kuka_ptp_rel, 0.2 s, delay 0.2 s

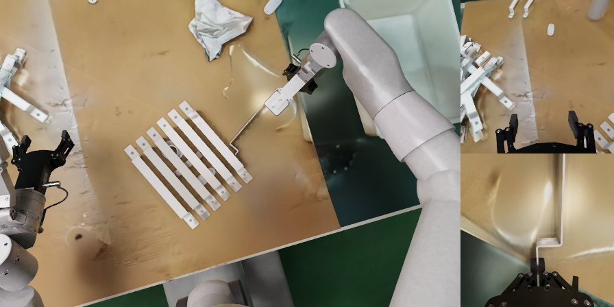R joints 60 44 -80 -54 -13 -23 69, 469 -340 31, -5 9 -99, 83 56 1, 2. L joints 7 20 2 -126 -30 61 11, 458 231 203, 80 -11 -60, -13 -99 0, 71. Camera 300 -80 874, 5 -6 -100, -27 -96 4

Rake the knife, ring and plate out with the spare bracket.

R: PTP_REL {A1 1.01, A2 0.83, A3 -2.88, A4 -5.85, A5 1.06, A6 6.15, A7 -0.81}
R: GRIP(0.0)
